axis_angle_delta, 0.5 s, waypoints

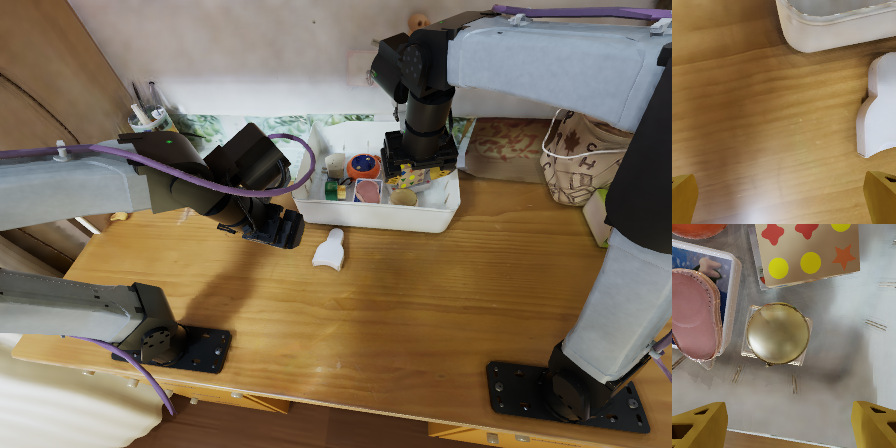R 311 -88 129, 17 0 -98, 20 -98 3, 59. L 198 160 95, 38 -7 -92, -19 -98 0, 80. Camera -103 -35 543, 57 14 -81, 13 -99 -8

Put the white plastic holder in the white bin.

right position: -3.9 -8.7 1.0; rotation: -0.32 0.46 0.83 1.6; gripper: 6.0
left position: -2.2 -7.1 -1.3; rotation: -0.07 -0.25 0.96 2.3; gripper: 8.1
